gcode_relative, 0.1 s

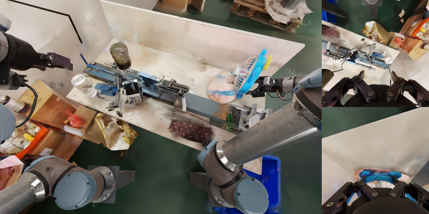R 550 -519 46, 37 59 -72, -84 53 0, 88. L 379 358 405, 46 0 -89, 0 100 0, 88. Camera 80 0 752, 42 2 -91, 3 -100 -1

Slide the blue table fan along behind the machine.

T1 G91 G1 X1.5 Y6.1 Z-0.5
